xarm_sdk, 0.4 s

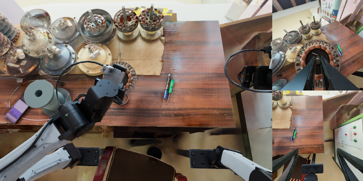R 275 -363 313, 45 -2 -89, -2 -100 1, 98. L 282 94 279, 79 -26 -55, -38 -92 -11, 18. Camera 57 5 845, 30 4 -95, 2 -100 -4
right.set_servo_cartesian([275.5, -362.6, 313.3, 179.4, -26.8, -0.7])
right.set_gripper_position(850)
left.set_servo_cartesian([282.5, 94.3, 279.0, -168.9, -55.7, -31.7])
left.set_gripper_position(154)

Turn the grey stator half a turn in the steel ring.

left.set_servo_cartesian([308.3, 125.4, 259.9, -129.5, -55.0, -54.4])
left.set_gripper_position(0)
